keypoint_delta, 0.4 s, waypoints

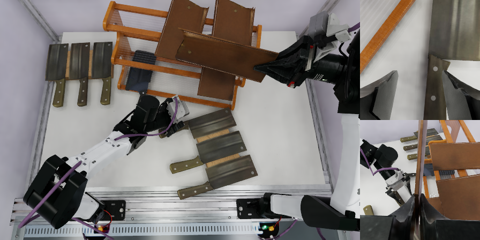R 190 450 280, -95 10 30, 30 0 95, 6. L 6 804 270, 77 50 39, 41 8 -91, 60. Camera 885, 1 95 31, 100 -1 0

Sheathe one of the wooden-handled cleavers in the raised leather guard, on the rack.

R500500500502500505498500494 L510524499497510474503516486
